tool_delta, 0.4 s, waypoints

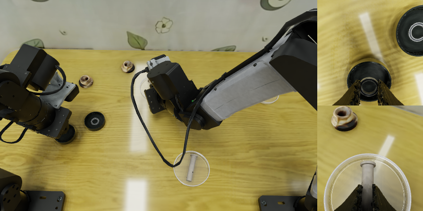R -10 545 407, -34 60 73, 90 -1 43, 12. L -240 526 272, 7 98 21, 94 0 -34, 20. Camera 564, 0 84 54, 100 0 0

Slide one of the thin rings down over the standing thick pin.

R540480462510478523488 L501499474500499499480
